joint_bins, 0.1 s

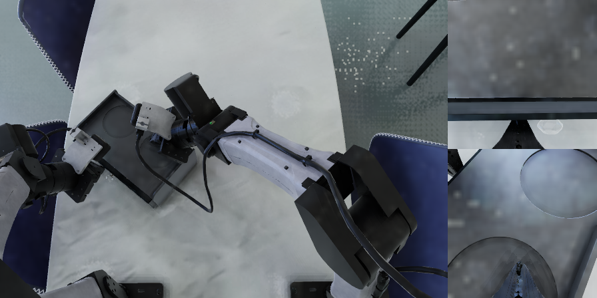R joints 41 114 76 -13 -27 -30, 323 155 84, 13 71 -70, 99 -17 0, 0. L joints 29 85 43 -37 28 64, 267 284 46, 37 -35 -86, -63 -77 4, 0. Camera 63 12 725, 35 -1 -94, -1 -100 1

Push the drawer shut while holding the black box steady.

128 128 128 128 128 128 0 126 128 128 130 127 126 0
